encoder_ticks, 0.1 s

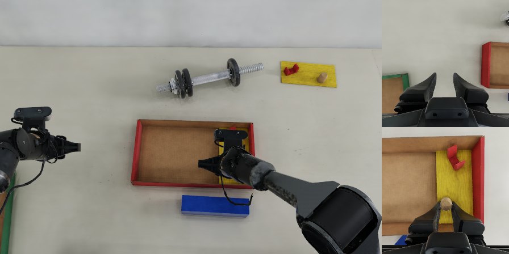R joints 41 105 -54 -21 33 61, 291 -110 41, 27 -3 -96, -6 -100 2, 24. L joints 9 80 -48 -5 42 13, 300 338 142, 35 0 -94, 1 -100 1, 39. Camera 11 0 909, 42 0 -91, 2 -100 1
2515,3242,1437,1804,2418,2745,24,2152,2963,1503,1986,2522,2192,39

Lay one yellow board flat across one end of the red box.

2540,3244,1485,1692,2356,2875,0,2152,2963,1503,1986,2522,2192,40
